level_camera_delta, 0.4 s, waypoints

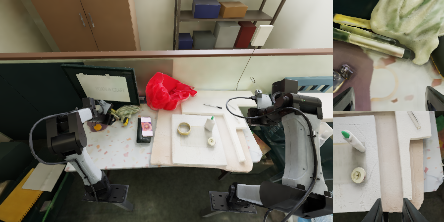R 377 496 370, 2 89 46, 100 1 -5, 21. L -370 743 562, 20 82 54, 94 -1 -34, 69. Camera 814, 1 76 65, 100 -1 0

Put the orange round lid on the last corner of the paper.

R500500500500500500501 L459493481499454500499
